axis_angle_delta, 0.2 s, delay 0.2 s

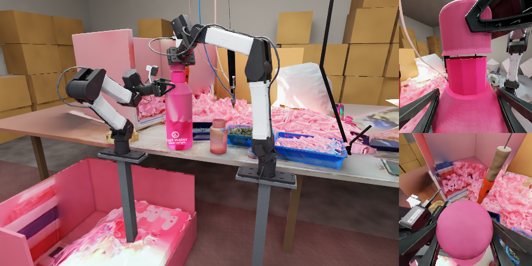R 203 120 401, 69 58 -44, 63 -77 -2, 69. L 199 143 306, 32 -93 18, -94 -33 -3, 96. Camera -813 -326 447, 90 30 -32, 32 -95 0

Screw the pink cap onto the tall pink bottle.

right position: 0.0 0.0 0.1; rotation: 0.69 -0.28 0.66 0.4; gripper: 2.8
left position: 0.3 -0.1 -0.9; rotation: -0.11 0.97 0.21 2.1; gripper: 9.6
